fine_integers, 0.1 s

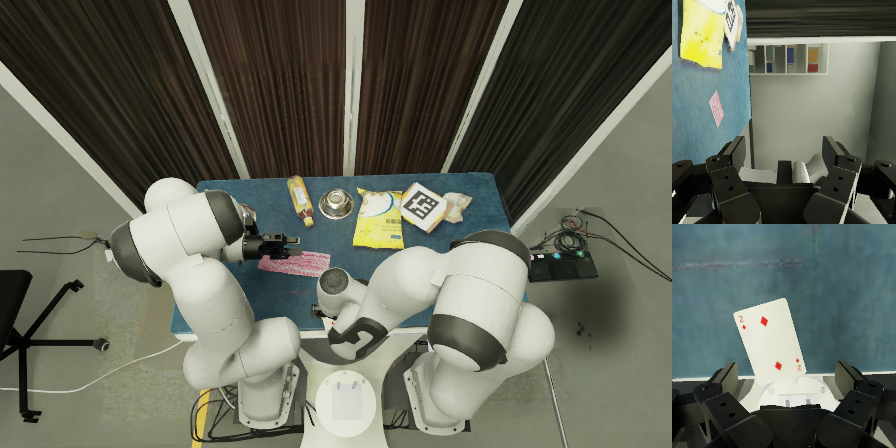R 162 54 44, 0 0 -100, 4 -100 0, 85. L 332 173 188, 5 -100 0, 0 0 100, 68. Camera -133 39 1189, 48 2 -88, 3 -100 0
16230,5374,4446,31371,676,72,8498,33246,17303,18797,15738,394,413,6795

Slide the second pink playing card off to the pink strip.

16253,4963,4363,31364,706,45,8500,33224,17304,18809,15737,390,410,6806
